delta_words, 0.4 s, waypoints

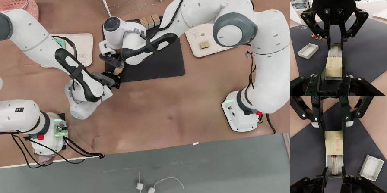R -142 1007 468, -1 100 0, -89 0 46, 32. L -178 1019 397, 39 50 77, 89 0 -45, 37. Camera 1040, -1 97 25, 100 1 0

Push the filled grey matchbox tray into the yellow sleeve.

R left 2 down 3 near 3 tipnear 7 tipleft 4 close 1 L right 0 tipaway 0 close 1
